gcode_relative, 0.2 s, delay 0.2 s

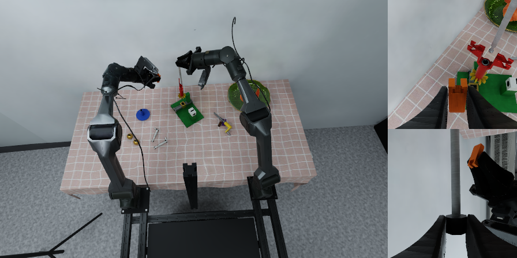R 485 27 355, 34 87 -36, -93 36 -1, 18. L 484 143 269, 42 -64 -64, -83 -55 0, 16. Camera -187 8 1011, 46 -2 -89, -8 -100 -2

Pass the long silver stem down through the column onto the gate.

T1 G91 G1 X-0.4 Y-0.1 Z-0.2 A0.0 B0.0 C0.0 S0.0
T2 G91 G1 X0.0 Y0.0 Z0.0 A0.0 B0.0 C0.0 S0.0
